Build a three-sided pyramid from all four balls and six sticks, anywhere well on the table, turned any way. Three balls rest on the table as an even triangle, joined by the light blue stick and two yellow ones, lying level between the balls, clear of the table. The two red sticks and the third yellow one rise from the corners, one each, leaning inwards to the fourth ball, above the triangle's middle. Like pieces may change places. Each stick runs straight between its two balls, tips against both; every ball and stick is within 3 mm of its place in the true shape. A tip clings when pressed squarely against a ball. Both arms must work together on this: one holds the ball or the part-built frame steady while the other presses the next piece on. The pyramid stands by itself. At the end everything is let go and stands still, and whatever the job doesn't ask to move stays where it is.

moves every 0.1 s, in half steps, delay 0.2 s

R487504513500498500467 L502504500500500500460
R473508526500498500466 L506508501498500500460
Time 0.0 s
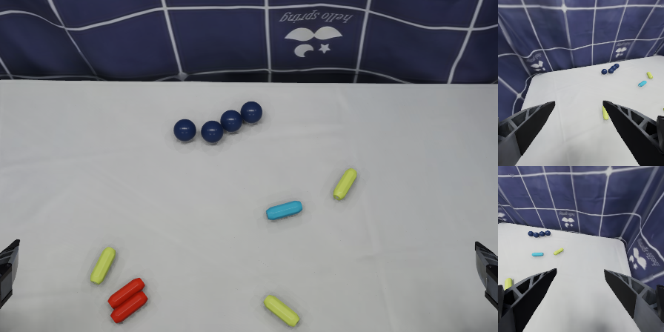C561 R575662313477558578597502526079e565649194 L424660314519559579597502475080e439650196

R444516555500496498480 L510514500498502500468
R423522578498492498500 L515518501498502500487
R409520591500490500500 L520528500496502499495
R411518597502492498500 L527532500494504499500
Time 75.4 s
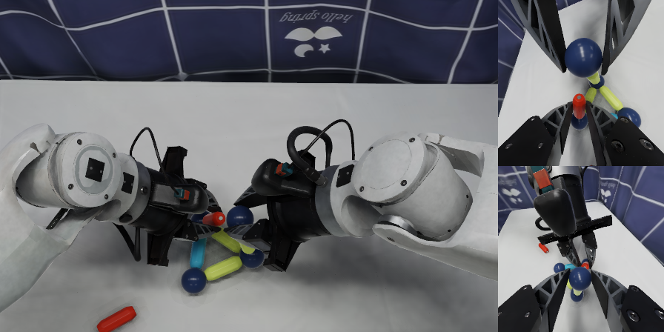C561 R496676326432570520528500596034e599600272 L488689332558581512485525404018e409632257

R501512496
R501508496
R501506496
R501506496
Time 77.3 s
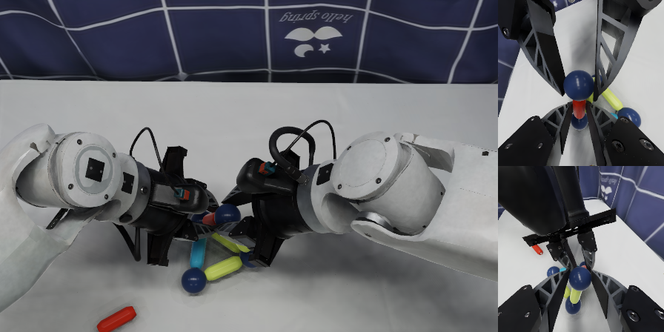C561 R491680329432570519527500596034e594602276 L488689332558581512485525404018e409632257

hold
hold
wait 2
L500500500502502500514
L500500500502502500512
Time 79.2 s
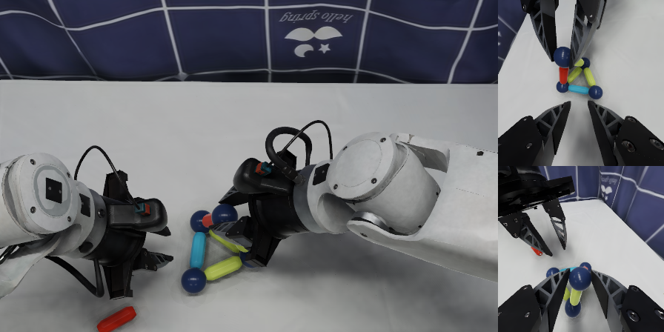C561 R490680330432570519527500596034e593603276 L468685316539590516519509402029e395625244

L416514414480452513500e427368477
L456508450487472513500e443346547
L463520471489480515500e466384552
L460530484493480514500e483430534
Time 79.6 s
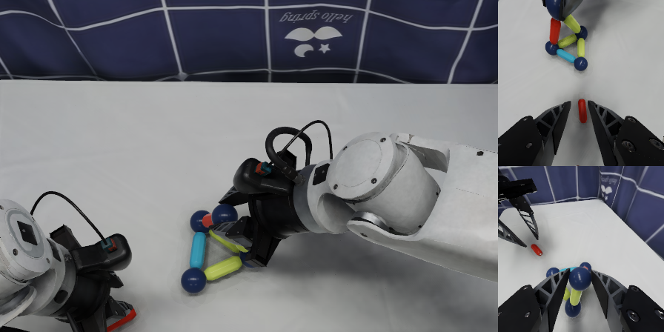C561 R490680330432570519527500596034e593603276 L459686302530594514543500410029e388615238

L468520495498488511500e495470513
L489506498
hold
hold
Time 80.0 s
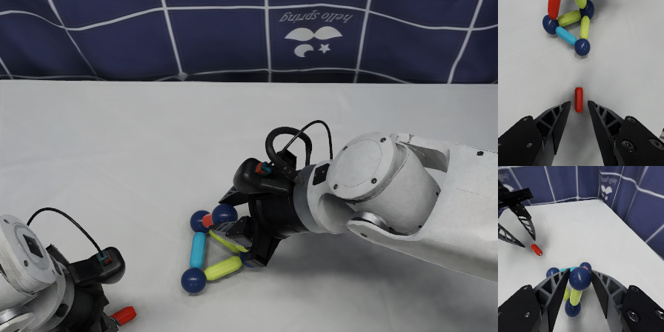C561 R490680330432570519527500596034e593603276 L454690300523597513550500414029e384604242

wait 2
L500514502
L502530502498498500500
L502542502
L504546501
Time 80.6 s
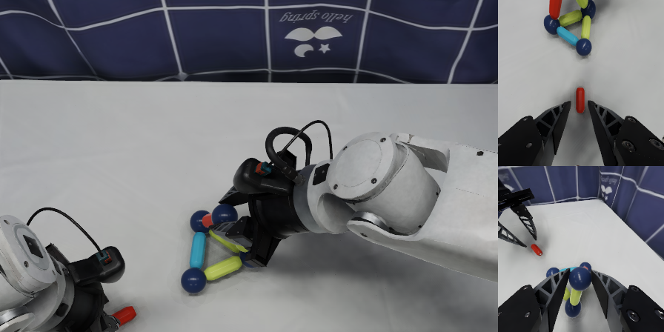C561 R490680330432570519527500596034e593603276 L454693301522597513551500414029e385605243

L502540500
L504534499
L502520500
L502508498e502496508
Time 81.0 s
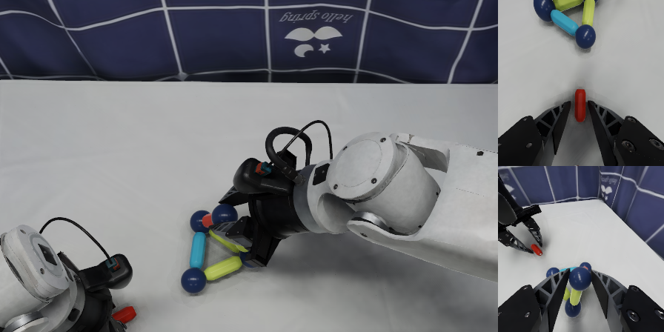C561 R490680330432570519527500596034e593603276 L455700301522597513551500414029e386608245

L500502500500500502479e499492506
L498500502502500502479
L500500500500500500490
L500500498500500500491
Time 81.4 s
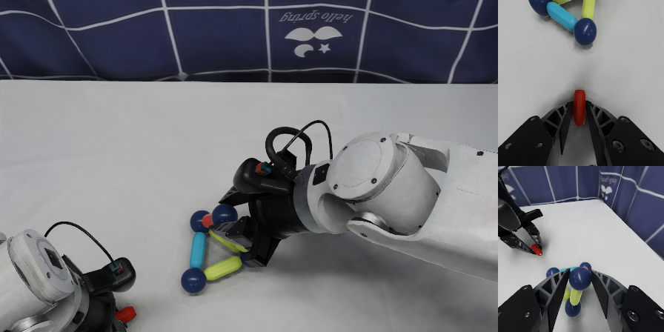C561 R490680330432570519527500596034e593603276 L455701301522597513551501414018e387609246

L498500502500500500491
L500500502500500500491
L500480502
L500460500
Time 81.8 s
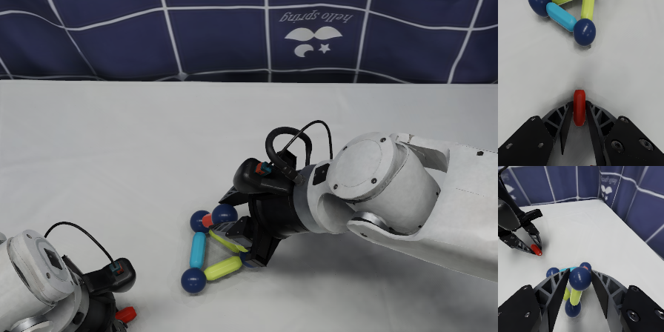C561 R490680330432570519527500596034e593603276 L455701301522597513551500414018e386608245

L519448512513492487490
L536446523525486474490
L547460520531482465490
L555472525536478459490
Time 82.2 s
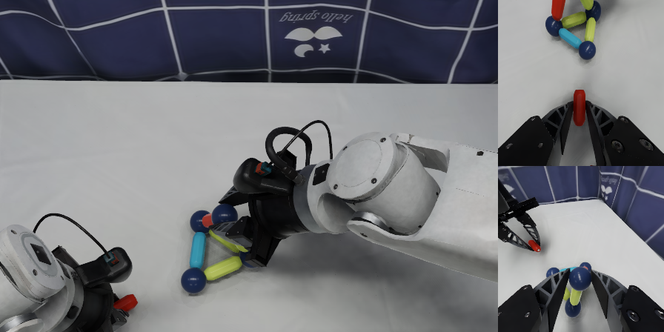C561 R490680330432570519527500596034e593603276 L459692304530593523556503417018e385605242

L557482518536478457490
L557482518536478457490
L557484516536478457490
L559484518535478455490
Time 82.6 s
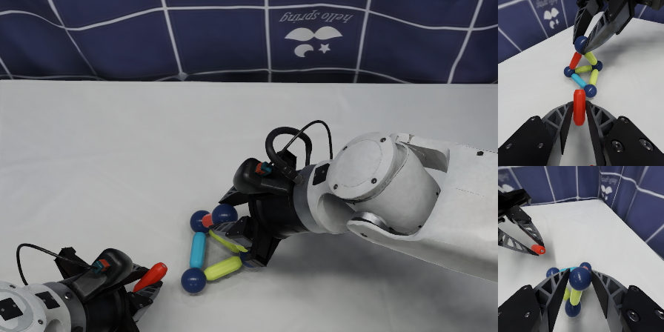C561 R490680330432570519527500596034e593603276 L471685312549568555571506430018e384606236

L553498517529482463490
L547510518522486471490
L535522519511492485490
L522534518
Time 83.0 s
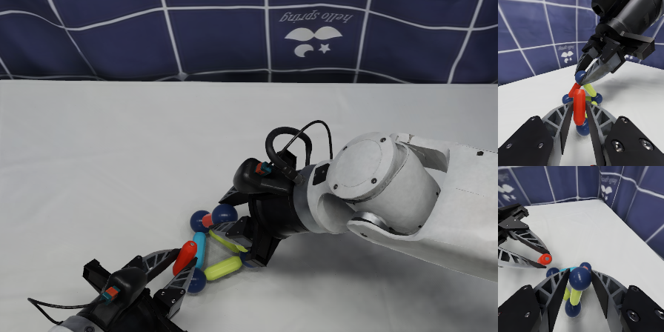C561 R490680330432570519527500596034e593603276 L482681317555536575581501441018e387615236

L509520514
L503506505
hold
hold
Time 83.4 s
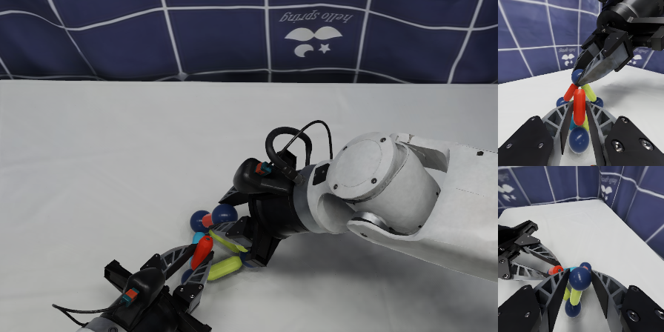C561 R490680330432570519527500596034e593603276 L484686319554535576581500442018e391622238

hold
L502508500
L500514500
L500516500
L500518500
L502514498
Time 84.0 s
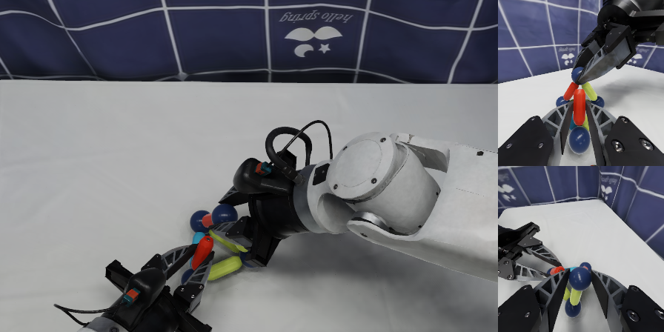C561 R490680330432570519527500596034e593603276 L485688320554535576581500442018e392623238

L500512498
L499510496
L499508496
L499506496
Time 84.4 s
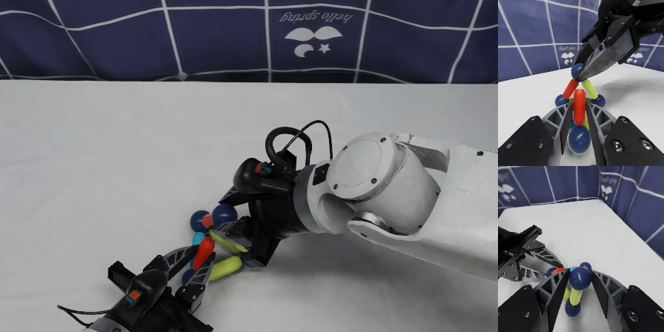C561 R490680330432570519527500596034e593603276 L485689320555535576581500442018e392624238

L497506497
L497506497
L499506496
L500504498
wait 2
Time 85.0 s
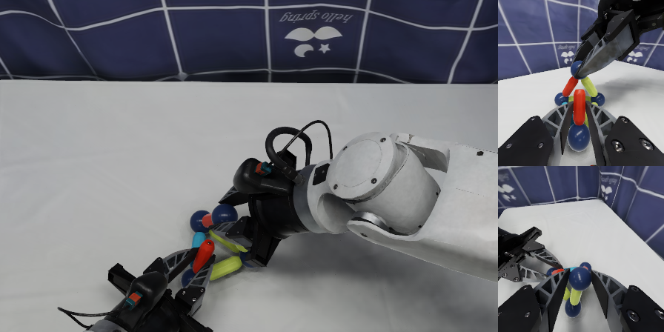C561 R490680330432570519527500596034e593603276 L485690320555535576581500442018e392624238

R497500495
R492500490 L500498500
R488500484
R486500481
R486502481 L500496500
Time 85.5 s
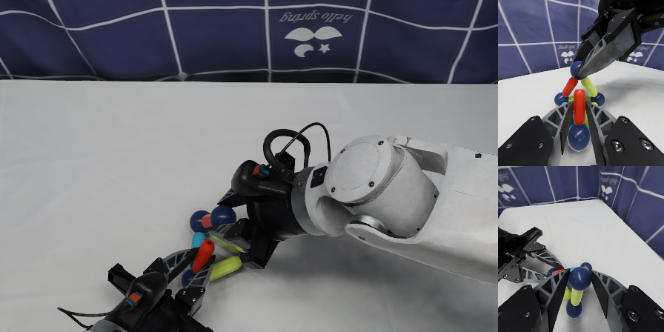C561 R489680328432570520528500596034e593603276 L485690320554535576581500442018e392624238

R486504483
R489502486 L500496502
R491502486 L502496502
R492502490 L502496502
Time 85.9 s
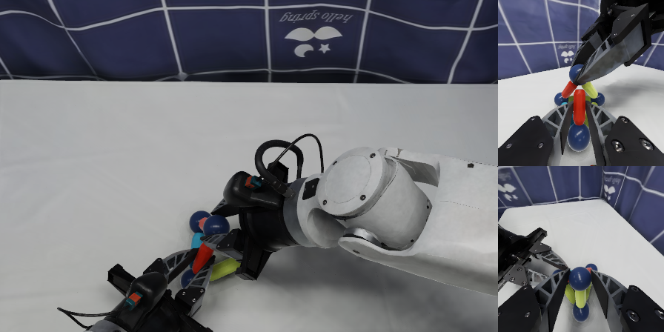C561 R488681326432570520528499596034e593604276 L485690319554536576581500442018e392624238

R494502491
R497500495
R497500495
R497500497
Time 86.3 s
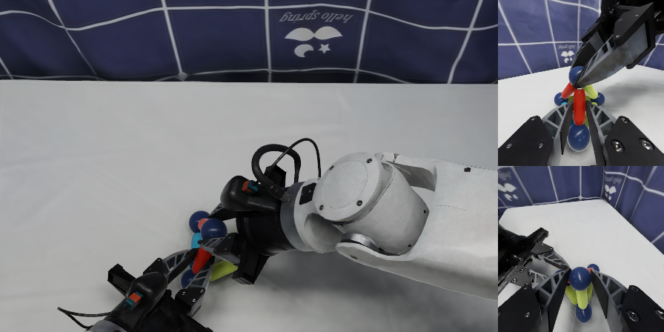C561 R487681325432570520528500596034e593604276 L485690319554536576581500442018e392624238

R497500497
hold
hold
R498500498500500500514 L500498500500500500514
R498500498500500500514 L500498500500500500512
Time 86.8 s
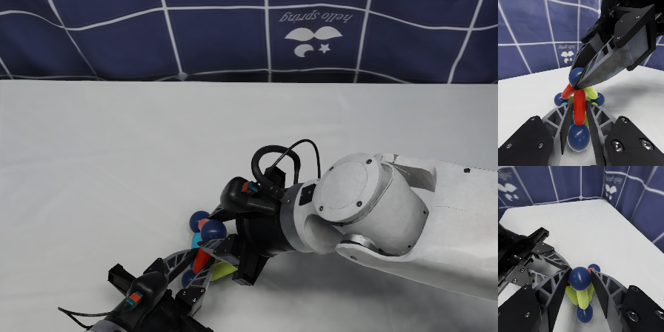C561 R487681324432570520528500596034e593604276 L485690319554536576581500442018e392624238

R498498498500500500510 L500500500500500500509
R503498503 L498506498
R501498504 L498506498
R501498504 L498504498
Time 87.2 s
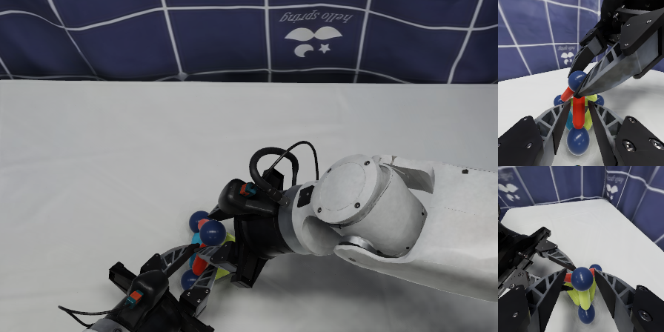C561 R486681324432570519527500596046e593604276 L485689320555535576581500442029e392623238

R501498504 L500502498
R514486499 L491496486
R526474496 L482490473
R542460497500500500533 L471482459500500500540
R552450495502502500533 L463476453500500500540
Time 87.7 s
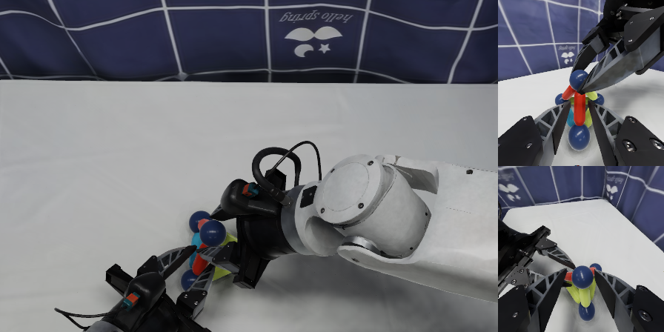C561 R489679323432571519527500596046e596602274 L483688317554535576581500442029e390620237

R567434498502502500520 L448462450500500500536
R576422494 L438448450500502500517
R566434504e547474445 L449458464498502500507
R548452506e533488456 L464472475
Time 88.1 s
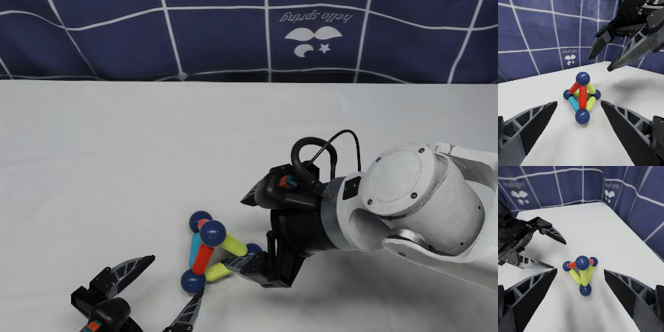C561 R500668320432571518526501596079e604597268 L473680308555535576581500442079e384610232

R524482499 L485484487
R510498498 L495496495
hold
hold
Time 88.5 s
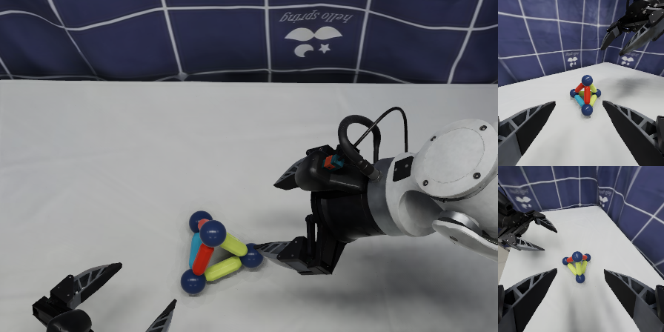C561 R506662321432571520527500596079e609594262 L468677305555535576581500441079e381601229

hold
hold
hold
hold
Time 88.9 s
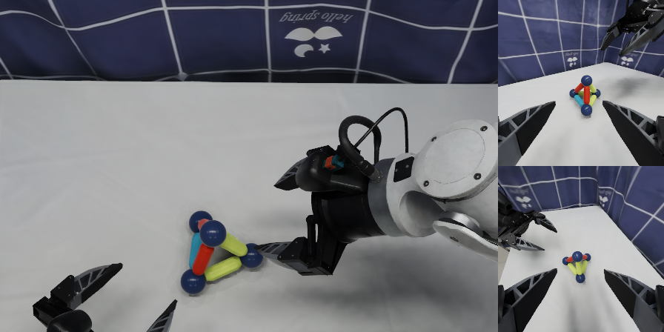C561 R506662321432571519527500596079e609594262 L468677305555535576581500441079e381601229

hold
hold
hold
hold
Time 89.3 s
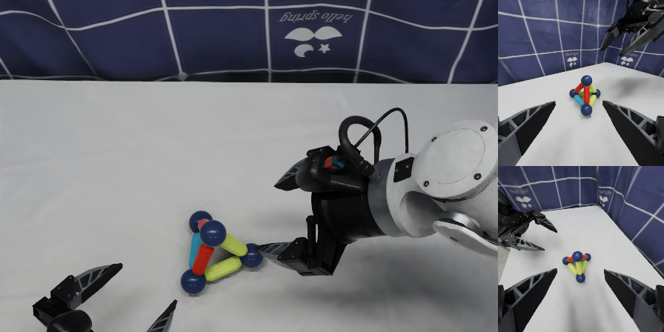C561 R506662321432571519527500596079e609594261 L468677305555535576581500441079e381601229

hold
hold
hold
hold
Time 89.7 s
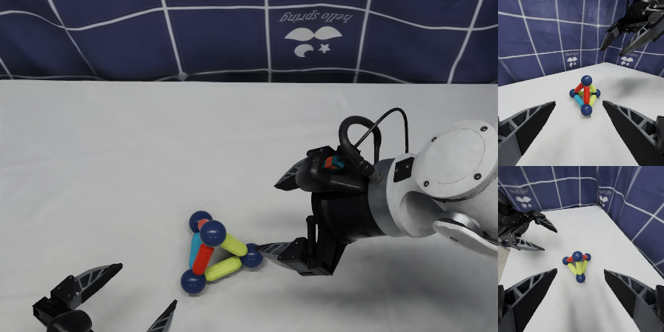C561 R506662321432571519527500596079e609594261 L468677305555535576581500441079e381601229

done
